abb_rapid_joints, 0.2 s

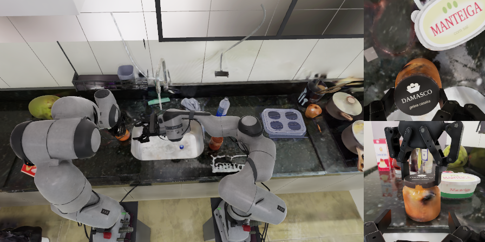R joints -29 98 72 -113 29 179 -135, 476 226 47, 4 98 -21, 100 -4 0, 88. L joints -18 8 16 -143 -4 151 -65, 475 301 79, 1 0 -100, 91 -41 1, 70. Camera -146 -29 1158, 53 -4 -85, -5 -100 1
T_ROB_R: MoveAbsJ [-29.1,98.4,71.9,-113.4,29.4,179.1,-135.3], vmax, fine, tool0;
T_ROB_R: g_MoveTo 88.4;
T_ROB_L: MoveAbsJ [-17.7,8.0,15.9,-142.6,-4.2,150.6,-64.9], vmax, fine, tool0;
T_ROB_L: g_MoveTo 70.3;

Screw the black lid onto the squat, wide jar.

T_ROB_L: MoveAbsJ [-18.4,8.6,16.3,-142.8,-5.0,150.9,-71.2], vmax, fine, tool0;
T_ROB_L: g_MoveTo 30.1;
